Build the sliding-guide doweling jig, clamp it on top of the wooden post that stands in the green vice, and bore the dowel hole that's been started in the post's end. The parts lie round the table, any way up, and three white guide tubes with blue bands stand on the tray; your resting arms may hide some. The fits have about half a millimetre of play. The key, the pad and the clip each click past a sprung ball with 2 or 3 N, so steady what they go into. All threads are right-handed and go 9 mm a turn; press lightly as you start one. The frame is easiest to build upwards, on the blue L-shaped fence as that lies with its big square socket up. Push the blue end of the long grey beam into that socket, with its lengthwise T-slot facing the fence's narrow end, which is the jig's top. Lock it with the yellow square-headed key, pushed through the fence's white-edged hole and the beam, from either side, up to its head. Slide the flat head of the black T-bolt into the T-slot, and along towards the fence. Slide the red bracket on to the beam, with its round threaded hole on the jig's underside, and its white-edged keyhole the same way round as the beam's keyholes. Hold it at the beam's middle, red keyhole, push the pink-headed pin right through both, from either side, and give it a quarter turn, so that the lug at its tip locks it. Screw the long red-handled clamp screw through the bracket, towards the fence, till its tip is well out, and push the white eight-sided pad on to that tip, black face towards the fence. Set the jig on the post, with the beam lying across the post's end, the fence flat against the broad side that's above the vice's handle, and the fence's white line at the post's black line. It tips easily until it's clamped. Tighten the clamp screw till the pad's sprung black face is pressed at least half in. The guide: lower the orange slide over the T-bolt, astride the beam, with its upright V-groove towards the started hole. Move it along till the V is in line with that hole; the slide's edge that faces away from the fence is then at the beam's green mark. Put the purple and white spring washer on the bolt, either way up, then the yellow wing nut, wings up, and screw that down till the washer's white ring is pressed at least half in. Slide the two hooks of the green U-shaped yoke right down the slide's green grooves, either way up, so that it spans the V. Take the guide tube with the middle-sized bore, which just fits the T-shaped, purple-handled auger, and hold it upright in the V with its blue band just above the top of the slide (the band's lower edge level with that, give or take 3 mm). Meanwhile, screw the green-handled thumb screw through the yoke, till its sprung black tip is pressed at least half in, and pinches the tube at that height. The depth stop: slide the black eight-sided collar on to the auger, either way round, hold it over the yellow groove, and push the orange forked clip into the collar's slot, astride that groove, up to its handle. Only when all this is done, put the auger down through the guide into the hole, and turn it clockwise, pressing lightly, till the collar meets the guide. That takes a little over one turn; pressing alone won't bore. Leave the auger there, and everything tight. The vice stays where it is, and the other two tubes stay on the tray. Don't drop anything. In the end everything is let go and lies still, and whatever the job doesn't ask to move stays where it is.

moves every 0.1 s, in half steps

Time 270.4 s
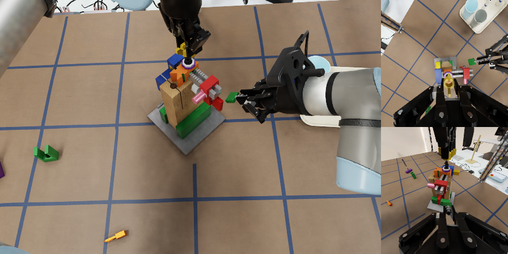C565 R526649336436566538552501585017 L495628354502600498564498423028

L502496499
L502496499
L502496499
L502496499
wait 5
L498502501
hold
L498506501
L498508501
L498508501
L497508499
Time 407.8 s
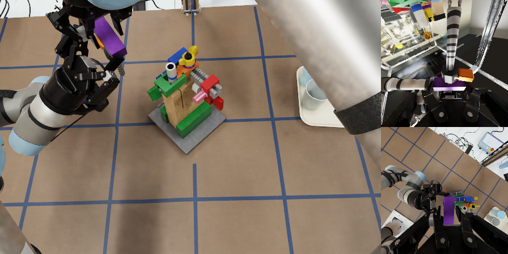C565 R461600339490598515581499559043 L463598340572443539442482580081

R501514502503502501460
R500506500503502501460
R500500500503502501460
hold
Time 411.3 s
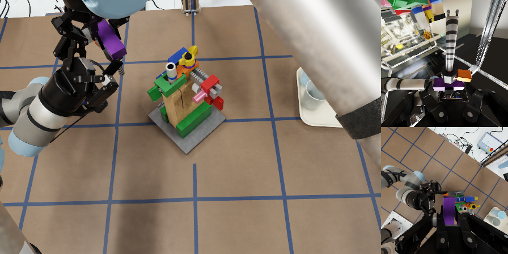C565 R461601339491598516581499558029 L462599339572442539442482579087

L451550480502486499500
L451560487502474496500
L466564503504466495500
L481562518506462494500
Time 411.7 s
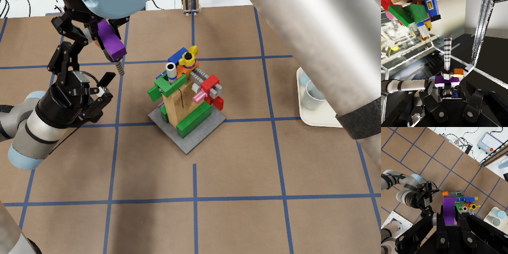C565 R461601339490598516581499558029 L456606338567441545435482574087

L492554524504466495500
L501544526502470496500
L502530521502480499500
L502518513502488499500
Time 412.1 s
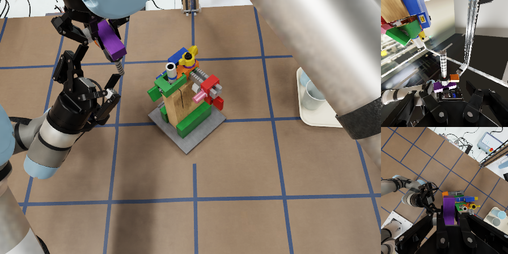C565 R461601339490598516581499558029 L456611340560439552426482565087

L500510507502494499500
L501504504
hold
hold
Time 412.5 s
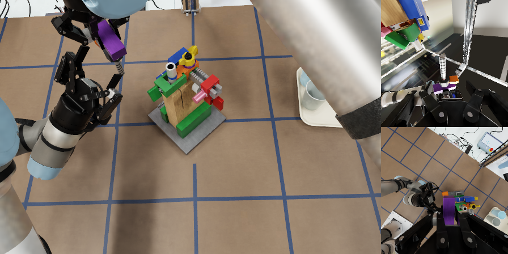C565 R461601339490598516581499558029 L456612341559439553425482564087

hold
hold
hold
L503496501500500500487
L505494504498498501487
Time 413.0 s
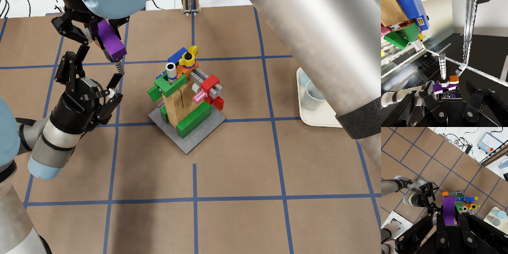C565 R461601339491598516581499558029 L456612341559439553425482563087

L511486509498498501487
L519478514
L522474514500500500494
L523472516
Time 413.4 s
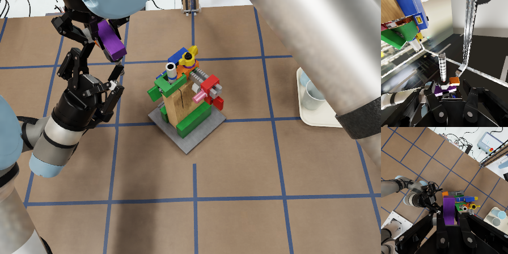C565 R461601339491598516581499558029 L458611343559439553424482563074

L519476514
L515480512
L510484508500500500474
L505490504500498500474
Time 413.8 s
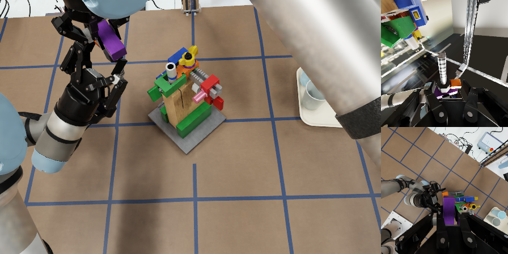C565 R461601339491598516581499558029 L459608344559439553425483563074

L503492501500498500474
L502494499
L502496499500500500484
L499498498500500500490
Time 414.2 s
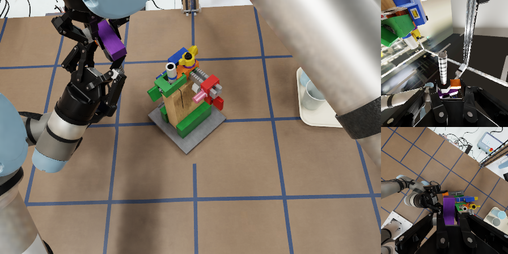C565 R461601339490598516581499558029 L460608345558439554424482563058

L499498498500500500490
L499498498500500500490
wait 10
L500500500500500500518
L500500500500500500518
L500500500500500500518
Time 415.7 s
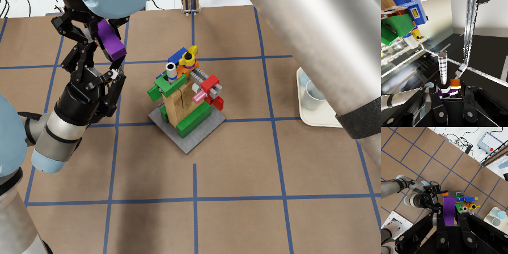C565 R461601339490598516581499558029 L460608344559439554424482563060

L500500500500500500518
L501500502500500500514
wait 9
L493508493
L487514487
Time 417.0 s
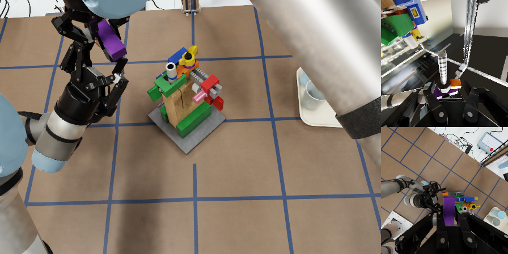C565 R461601339491598516581499558029 L460608344558439554424482563076

R498490501 L467534469
R500478500 L450552454
R500452500502492499490 L446556452
R500430500501484497490 L448554451
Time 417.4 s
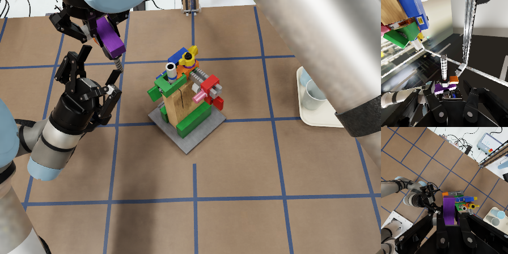C565 R461599339490598516581498559029 L455613340558439553424482563076

R507428503502440489490 L462540465
R513432506503398483490 L475526476
R527450511504362478490 L487514487
R539466515504338473490 L493508493
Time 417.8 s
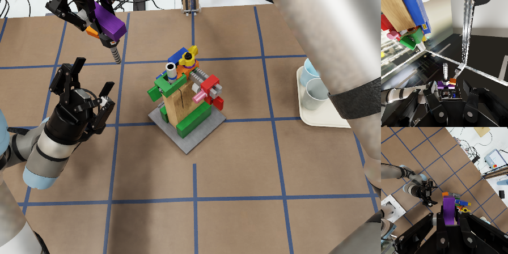C565 R463591340491599514555493583029 L451616337558439553424482563076

R545482518504326473490 L497504495
R551492519504320473490
R554500520502314474490
R557504520502308477490
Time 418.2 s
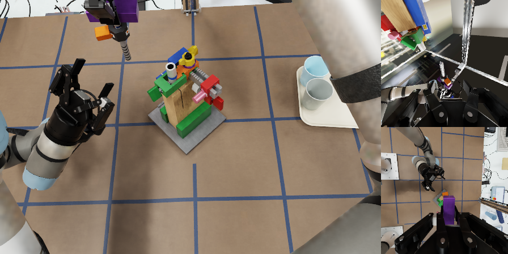C565 R468589342493599510490489599029 L451617337558439554424482563076

R559506521500302478490
R561508520500296478490
R563510518498290479490
R564510517498284482490
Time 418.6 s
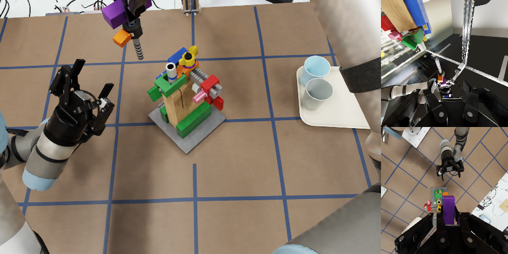C565 R473590344496600506430492571029 L451617336558439554424482563076

R568510515496278483490
R571510513494272484490
R570512511494278487490
R569512510493286490490
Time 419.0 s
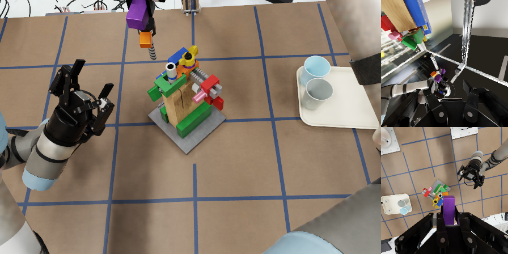C565 R479591345498600503401498511029 L451617336558439554424483563076

R557516506493324493490
R545518503494364494490
R534514501495402496490
R522508500497440499490
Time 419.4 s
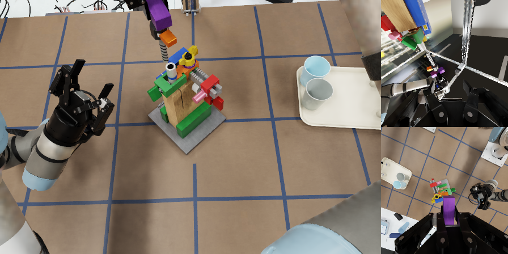C565 R485593346500600500411500455029 L451617336558439554424483563076

R512504499499468498490
R506500498500484500490
R503498498500494500490
R502496499
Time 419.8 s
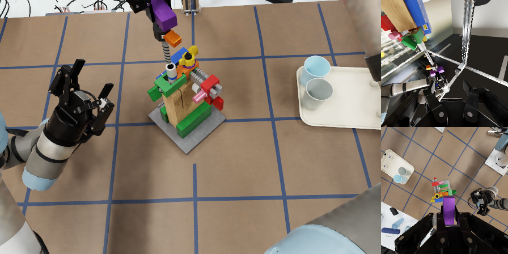C565 R485594346500600499416500446029 L451617336558439554424482563076

R502496499
R502496499
R502496499
R502496499
R502496499
R502496499
R503496501
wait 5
R499502498
R499504498
R501506497
R502508499
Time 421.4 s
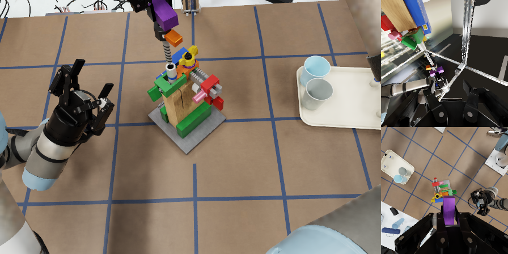C565 R486594346500600499415500447029 L451617336558439554424482563076

R502508499
R502508499
R500510500
R500508500502500499490
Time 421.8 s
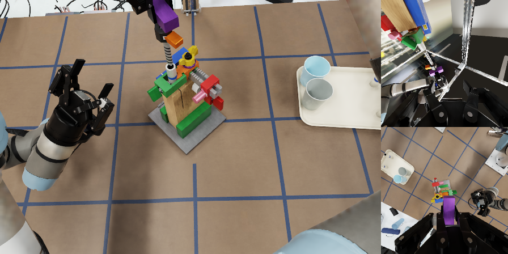C565 R486594346500600499416500447029 L451617336558439554424482563076

R500510500
R500510500
R499510498
R499508498
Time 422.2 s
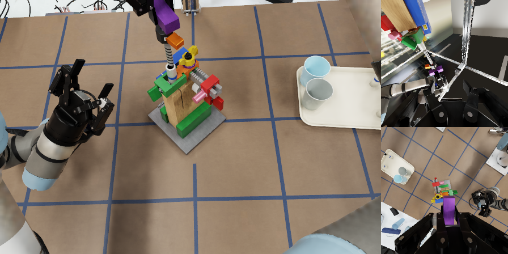C565 R486595346501600500415500447029 L451617336558439554424482563076

R499506498
R499506498
R499508498
R499508498
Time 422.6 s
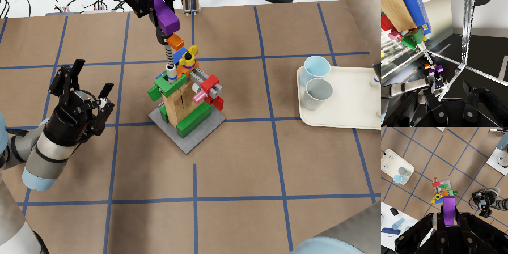C565 R486596346501600500415500447029 L451617336558439554424482563076

R497508499
R497508499
R497508499
R499508498
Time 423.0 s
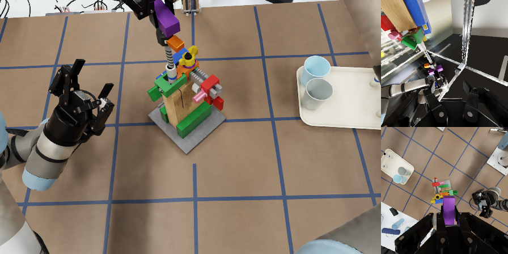C565 R486597346501600500415500447029 L451617336558439554424482563076

R499508498
R499508498
R499508498
R500510500
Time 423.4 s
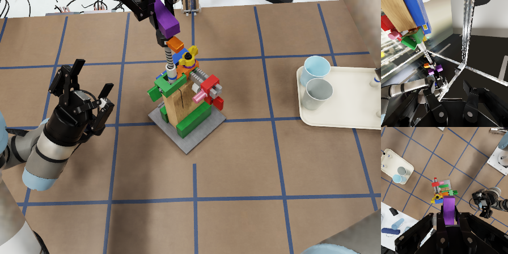C565 R486598346500600500416500447029 L451617336558439554424482563076

R500500500
R500500500
hold
hold
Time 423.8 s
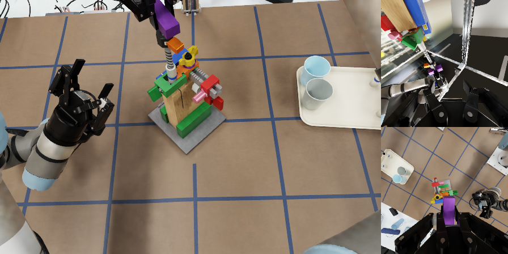C565 R486598346501600500416500446029 L451617336558439554424482563076

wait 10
R500502500
R500504500
R500504500
R500506500
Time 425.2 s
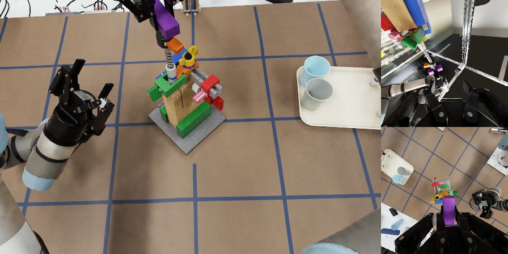C565 R486598346501600500416501447029 L451617336558439554424482563076

R500504500
R500504500
R502502499
R502502499
